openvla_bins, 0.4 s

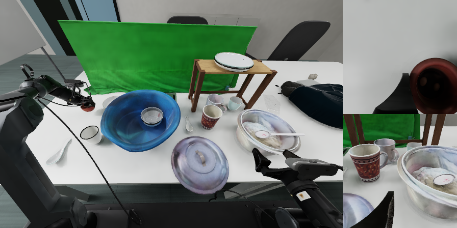R 346 135 400, 5 -52 85, 100 4 -3, 100. L -480 -58 659, 3 25 97, 100 8 -5, 68. Camera 527, 3 -68 -73

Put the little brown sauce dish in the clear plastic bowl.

128 128 128 128 128 128 255 155 115 106 128 128 128 70
